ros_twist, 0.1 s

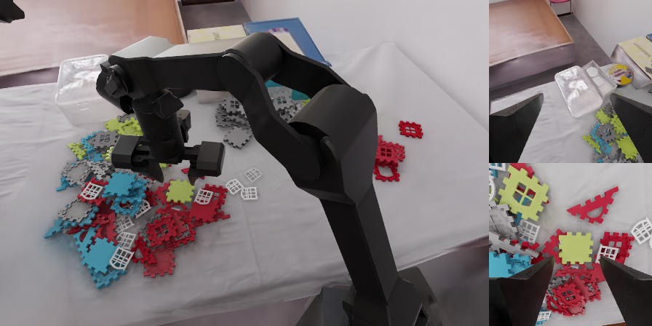R 209 17 53, 2 0 -100, 4 -100 0, 57. L 353 345 278, 76 2 -65, 1 -100 -1, 86. Camera -97 -156 501, 63 9 -77, 15 -99 1

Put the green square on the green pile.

right_twist: {linear: {x: 0.003, y: 0.009, z: -0.042}, angular: {x: 0.03, y: 0.09, z: -0.03}}
right_gripper: {position: 0.059}
left_twist: {linear: {x: 0.000, y: 0.000, z: 0.000}, angular: {x: 0.00, y: 0.00, z: 0.00}}
left_gripper: {position: 0.086}
